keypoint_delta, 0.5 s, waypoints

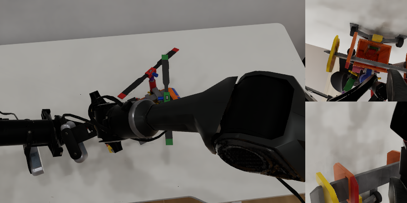R -123 611 306, -23 87 44, -39 -50 77, 13. L -183 626 290, 82 50 29, -45 24 86, 11. Camera 718, 0 86 51, 100 0 0

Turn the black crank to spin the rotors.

R500500500496496507504505492 L506504488507497488497501507
